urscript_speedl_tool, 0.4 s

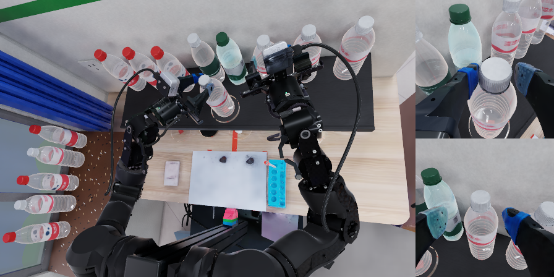R -26 483 303, -24 25 94, 97 -1 25, 55. L -183 520 279, 73 26 63, 66 -1 -76, 36. Camera 897, -32 92 23, 95 33 0

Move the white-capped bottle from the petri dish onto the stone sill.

speedl(in_tool([0.000, 0.000, 0.000, 0.00, 0.00, 0.00]), a=5) # right
rq_move(101) # right
speedl(in_tool([0.020, -0.002, -0.006, 0.01, 0.05, 0.01]), a=5) # left
rq_move(255) # left
